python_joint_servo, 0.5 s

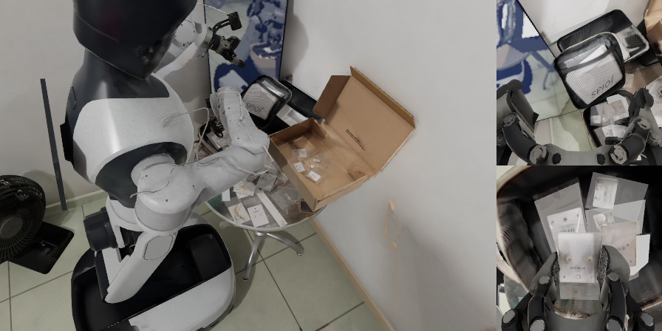R joints -12 -108 -14 -60 -14 -1 58, 315 236 60, 3 31 -95, 99 -10 0, 52. L joints 81 -51 -111 -125 36 -3 -75, 456 348 320, 79 -21 -58, -26 -97 1, 120. Camera 13 -621 1032, 26 54 -80, 90 -44 0
right.servo_j([-0.201, -1.881, -0.252, -1.048, -0.240, -0.014, 1.020])
right.gripper.move(0.052)
left.servo_j([1.415, -0.890, -1.946, -2.188, 0.622, -0.057, -1.304])
left.gripper.move(0.120)

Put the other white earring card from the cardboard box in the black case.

right.servo_j([-0.277, -1.896, -0.257, -0.978, -0.306, -0.052, 0.992])
right.gripper.move(0.064)
